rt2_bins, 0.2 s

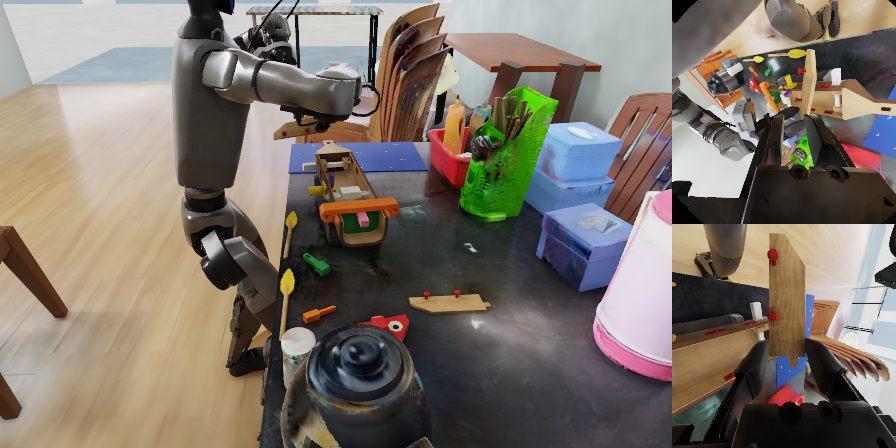R 210 -3 197, -1 67 -74, 25 72 65, 39. L 161 65 260, -3 -66 -75, 51 64 -58, 23. Camera -124 -886 519, 33 78 -54, 92 -39 0

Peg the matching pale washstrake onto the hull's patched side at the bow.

0 127 129 130 122 111 151 255 128 128 128 128 128 128 187
